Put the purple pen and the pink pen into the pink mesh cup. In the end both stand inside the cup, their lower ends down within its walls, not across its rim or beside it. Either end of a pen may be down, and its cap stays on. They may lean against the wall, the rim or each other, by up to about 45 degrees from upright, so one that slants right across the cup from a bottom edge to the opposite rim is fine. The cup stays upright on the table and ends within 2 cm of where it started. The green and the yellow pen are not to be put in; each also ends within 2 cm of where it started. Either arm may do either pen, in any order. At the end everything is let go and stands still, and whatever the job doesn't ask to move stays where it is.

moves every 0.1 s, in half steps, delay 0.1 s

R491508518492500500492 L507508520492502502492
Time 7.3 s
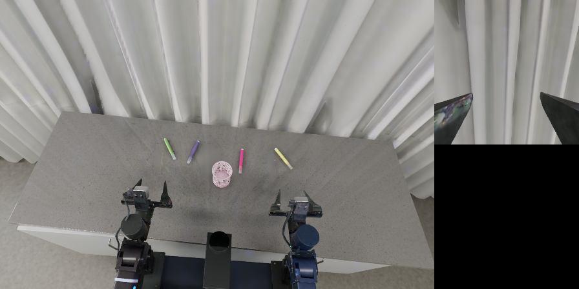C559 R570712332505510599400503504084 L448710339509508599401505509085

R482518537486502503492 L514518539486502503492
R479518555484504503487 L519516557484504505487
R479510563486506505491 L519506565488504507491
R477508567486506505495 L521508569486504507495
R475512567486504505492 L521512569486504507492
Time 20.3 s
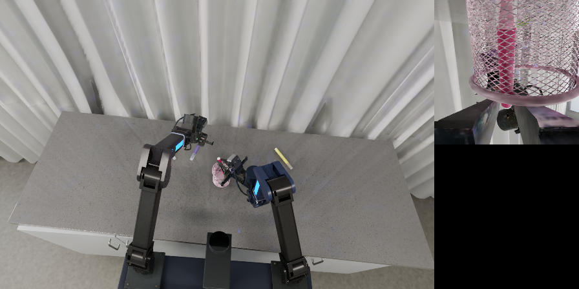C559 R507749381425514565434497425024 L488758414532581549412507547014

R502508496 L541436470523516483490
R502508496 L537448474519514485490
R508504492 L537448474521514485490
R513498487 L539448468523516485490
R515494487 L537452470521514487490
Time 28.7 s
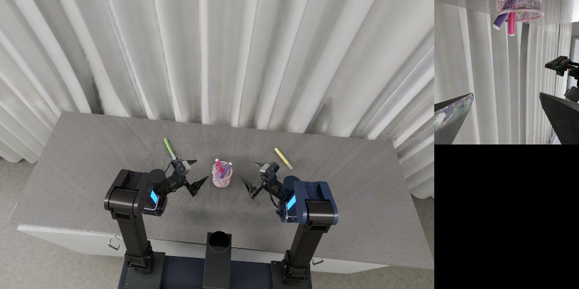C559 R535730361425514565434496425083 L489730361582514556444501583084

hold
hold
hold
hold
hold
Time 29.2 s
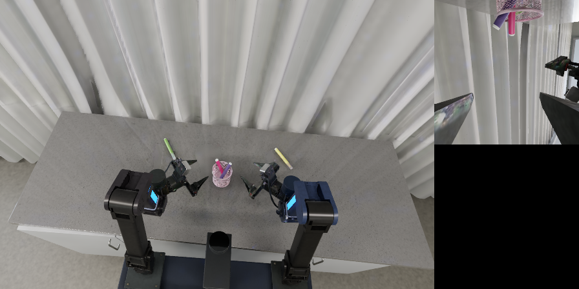C559 R535730361425514565434496425083 L489730360582514556444501583084

done
